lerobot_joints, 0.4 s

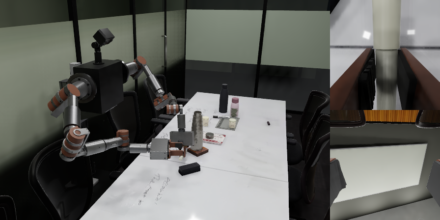R joints -48 31 22 -118 -37 51 -79, 600 -335 250, 95 31 0, -31 95 1, 72. L joints -137 -103 148 -57 -31 76 23, 524 -31 47, 14 -26 -96, -99 -1 -14, 17. Camera 987 -1615 943, -32 88 -34, 94 34 0
{"right_j1.pos": -48.1, "right_j2.pos": 31.0, "right_j3.pos": 22.0, "right_j4.pos": -118.3, "right_j5.pos": -36.7, "right_j6.pos": 51.2, "right_j7.pos": -78.6, "right_grip.pos": 100, "left_j1.pos": -136.9, "left_j2.pos": -103.4, "left_j3.pos": 147.7, "left_j4.pos": -57.3, "left_j5.pos": -31.2, "left_j6.pos": 76.2, "left_j7.pos": 23.1, "left_grip.pos": 24}

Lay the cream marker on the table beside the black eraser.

{"right_j1.pos": -48.2, "right_j2.pos": 31.3, "right_j3.pos": 21.9, "right_j4.pos": -118.2, "right_j5.pos": -36.9, "right_j6.pos": 51.2, "right_j7.pos": -78.7, "right_grip.pos": 100, "left_j1.pos": -138.6, "left_j2.pos": -108.1, "left_j3.pos": 146.7, "left_j4.pos": -43.6, "left_j5.pos": -31.6, "left_j6.pos": 68.9, "left_j7.pos": 27.4, "left_grip.pos": 0}
